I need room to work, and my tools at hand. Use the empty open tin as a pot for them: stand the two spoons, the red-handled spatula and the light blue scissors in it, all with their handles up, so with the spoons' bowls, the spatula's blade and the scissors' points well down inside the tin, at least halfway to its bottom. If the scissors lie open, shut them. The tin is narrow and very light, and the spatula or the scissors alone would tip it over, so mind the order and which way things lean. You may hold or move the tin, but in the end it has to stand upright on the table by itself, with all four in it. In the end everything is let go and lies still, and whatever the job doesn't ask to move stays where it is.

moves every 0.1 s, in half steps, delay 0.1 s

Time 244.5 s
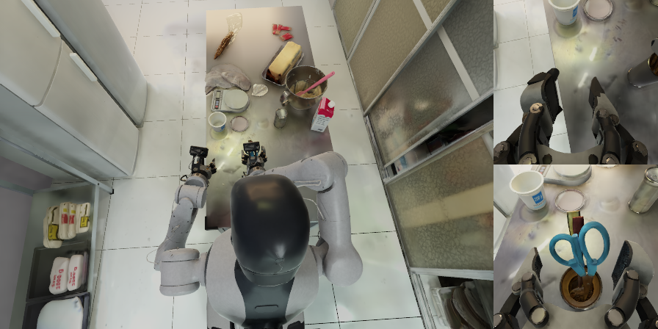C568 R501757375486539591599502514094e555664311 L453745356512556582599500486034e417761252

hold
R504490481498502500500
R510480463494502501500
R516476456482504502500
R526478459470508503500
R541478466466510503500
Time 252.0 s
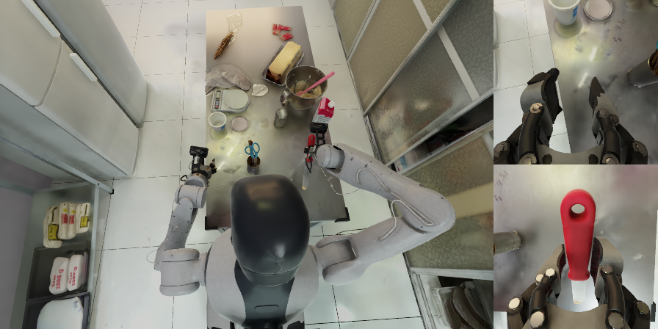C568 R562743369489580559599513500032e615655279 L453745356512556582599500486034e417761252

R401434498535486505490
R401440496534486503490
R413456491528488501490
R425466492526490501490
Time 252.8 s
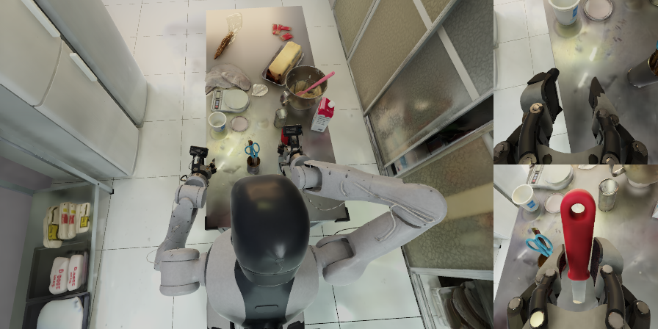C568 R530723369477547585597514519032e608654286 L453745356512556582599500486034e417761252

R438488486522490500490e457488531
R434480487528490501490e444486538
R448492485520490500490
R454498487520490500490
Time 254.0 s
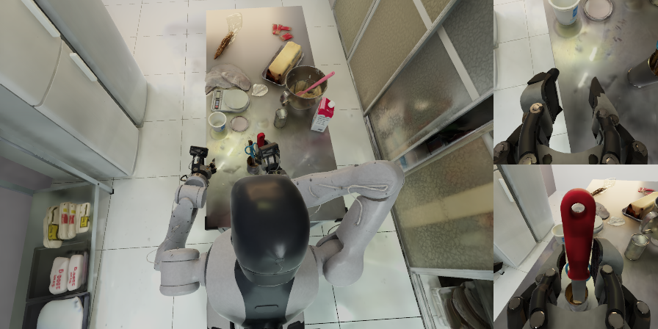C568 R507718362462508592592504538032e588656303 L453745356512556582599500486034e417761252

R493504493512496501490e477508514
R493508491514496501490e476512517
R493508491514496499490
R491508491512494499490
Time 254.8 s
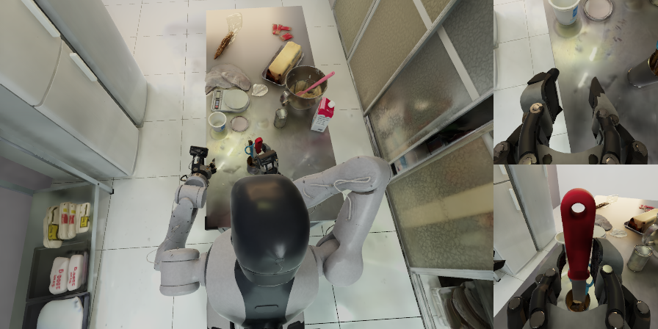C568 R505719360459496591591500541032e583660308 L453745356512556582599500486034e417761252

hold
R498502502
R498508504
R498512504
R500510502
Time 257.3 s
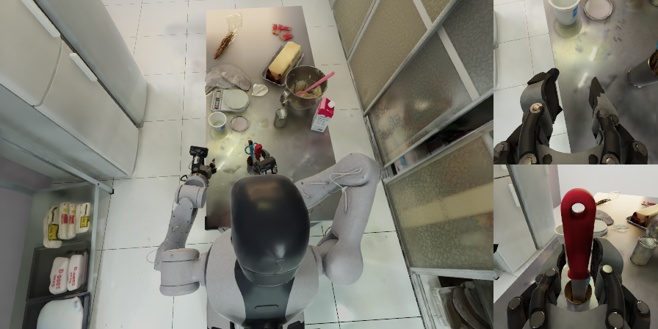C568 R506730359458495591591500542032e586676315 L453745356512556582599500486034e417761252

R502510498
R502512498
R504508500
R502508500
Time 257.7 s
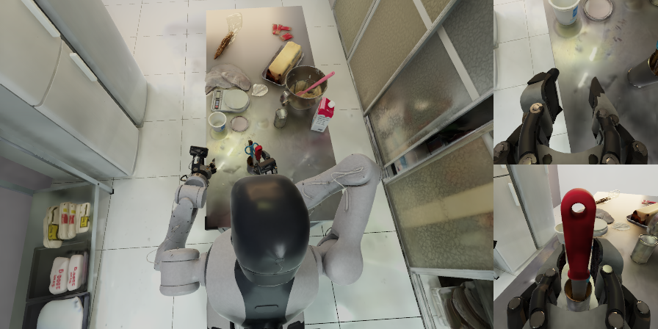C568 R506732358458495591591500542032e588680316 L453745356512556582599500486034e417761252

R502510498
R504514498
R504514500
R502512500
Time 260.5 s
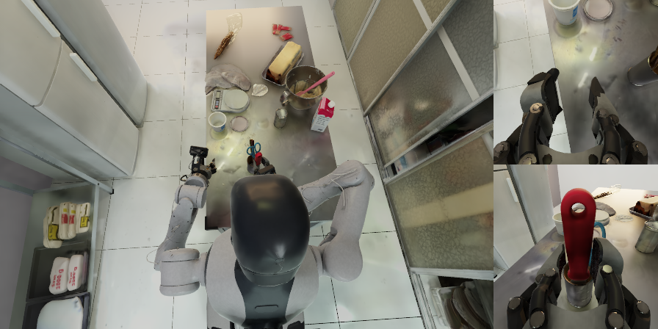C568 R506747358458493591591500542032e592700318 L453745356512556582599500486034e417761252

hold
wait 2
R500502500500500500526
R500502500500500500526
R500502500500500500521
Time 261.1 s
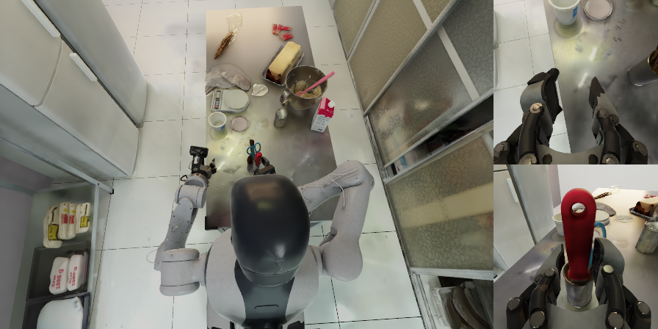C568 R506747358458494591591500542052e592700318 L453745356512556582599500486034e417761252

R500500500500500500505
hold
hold
hold
R507496485500498500513
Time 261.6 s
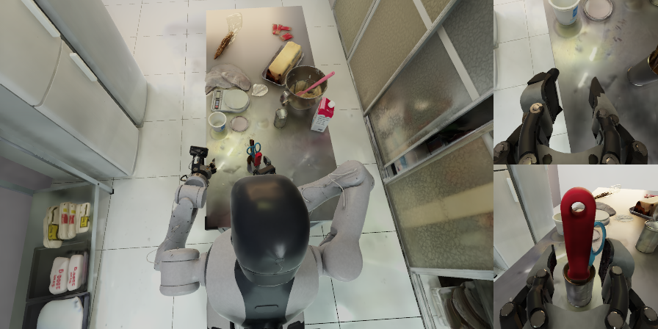C568 R506747358458494591591500542056e593701317 L453745356512556582599500486034e417761252

R515492472500496500513
R524490455500494500535
R527490451500494500529
R526494457498496500517
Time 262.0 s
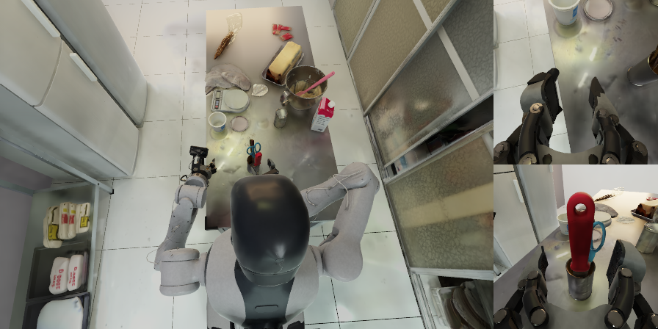C568 R509744350454492589589500546094e598701315 L453745356512556582599500486034e417761252

R517498474
R514498478498498500525
R514496476498496500525
R512496479500496498515
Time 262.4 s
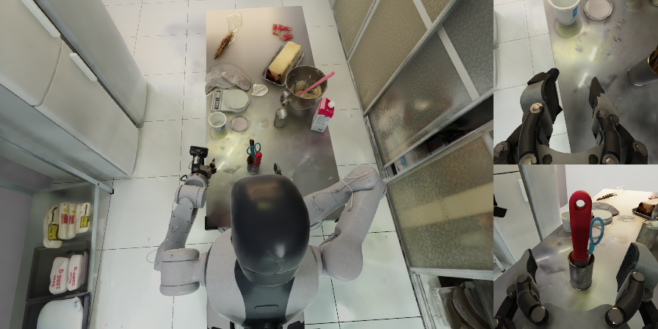C568 R512743344452494588588501548119e603702312 L453745356512556582599500486034e417761252

R510496483
R509496487
R509498487
R507500487498498500500
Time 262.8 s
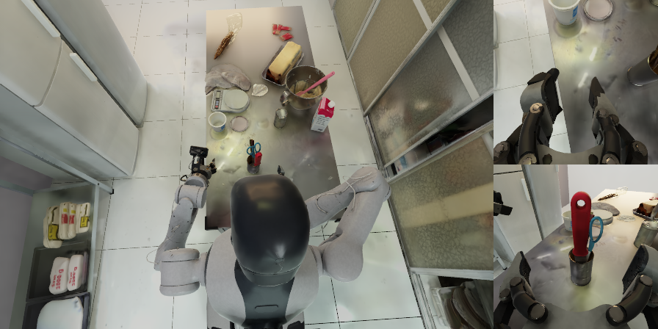C568 R514742342451493587587500549120e606701311 L453745356512556582599500486034e417761252

R507500487
R507498489
R503498494e513506491
Re511506493
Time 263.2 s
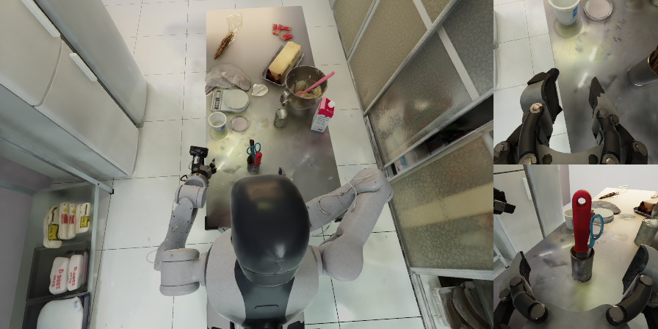C568 R515742340450494587587500550120e607701310 L453745356512556582599500486034e417761252

hold
hold
hold
hold
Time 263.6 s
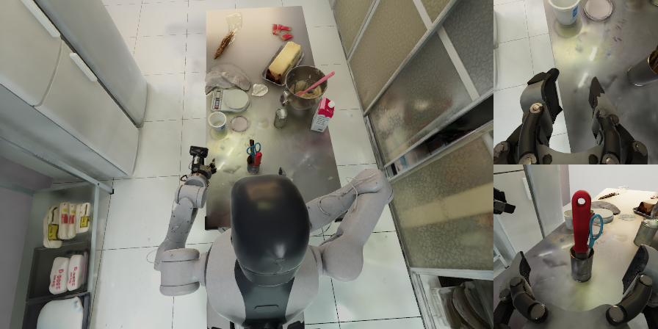C568 R515742340451494587587500549120e608702310 L453745356512556582599500486034e417761252

hold
hold
hold
hold
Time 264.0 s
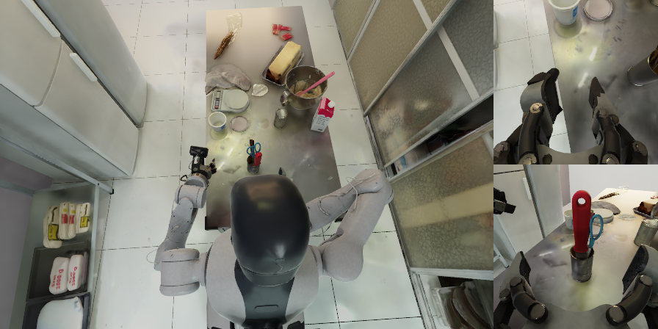C568 R515742340451494587587500549120e608702310 L453745356512556582599500486034e417761252

hold
hold
hold
hold
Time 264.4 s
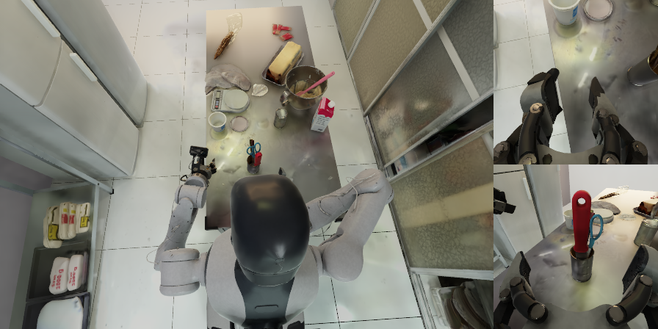C568 R515742340451494587587500549120e608702310 L453745356512556582599500486034e417761252

hold
hold
hold
hold
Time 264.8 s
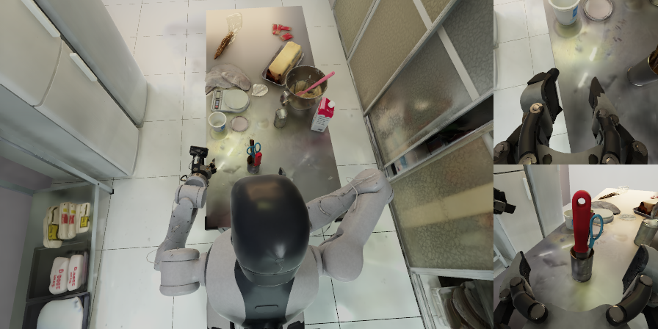C568 R515742340451494587587500549120e608702310 L453745356512556582599500486034e417761252

done
